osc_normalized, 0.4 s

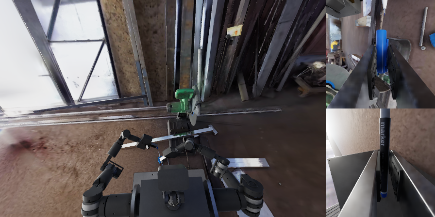R 323 52 266, -21 77 -60, 16 -58 -80, 9. L 442 102 273, -14 -84 -52, -14 54 -83, 11. Camera -47 22 1396, 64 0 -77, -4 -100 -3

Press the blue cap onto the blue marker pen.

[0.004, 0.006, 0.006, 0.012, 0.014, -0.005, 1.00, -0.003, -0.003, -0.005, 0.000, 0.000, 0.000, 1.00]
